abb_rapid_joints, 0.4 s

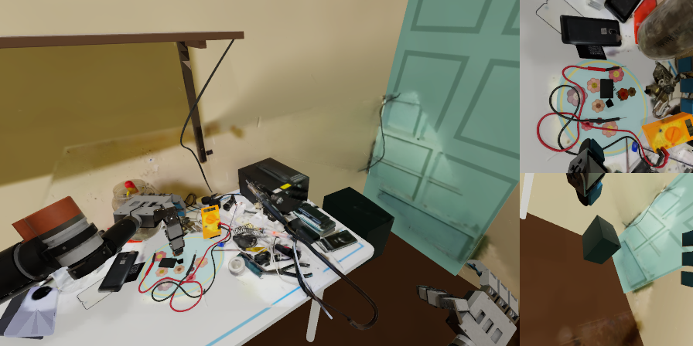R joints 115 -86 22 34 -64 -105 -13, 565 -517 -8, 70 10 -70, -11 99 3, 141, tips -102 -34 150, -164 -201 127, -135 -219 125, -105 -236 123. L joints -149 -67 -29 96 4 -67 116, 648 264 119, -14 -2 -99, 86 49 -13, 139, tips -104 38 147, -154 200 130, -124 217 129, -92 229 130. Torso joints 280. Base. Camera 124 -1 655, 86 1 -51, 0 -100 -1
T_ROB_R: MoveAbsJ [114.9,-85.9,22.0,34.4,-63.7,-105.4,-12.7], vmax, fine, tool0;
T_ROB_R: g_MoveTo 141.3;
T_ROB_R: Set_thumb [-101.7,-33.8,149.5];
T_ROB_R: Set_index [-163.9,-200.5,127.0];
T_ROB_R: Set_middle [-134.8,-219.0,124.7];
T_ROB_R: Set_ring [-105.1,-236.5,122.9];
T_ROB_L: MoveAbsJ [-149.3,-67.4,-28.6,95.9,4.3,-67.2,115.8], vmax, fine, tool0;
T_ROB_L: g_MoveTo 138.7;
T_ROB_L: Set_thumb [-103.6,37.7,146.7];
T_ROB_L: Set_index [-153.7,199.8,130.3];
T_ROB_L: Set_middle [-124.2,217.2,129.2];
T_ROB_L: Set_ring [-91.6,229.1,129.6];
Set_torso [280.1];
Set_base [0.0,0.0,0.0];

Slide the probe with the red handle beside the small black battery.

Stop;
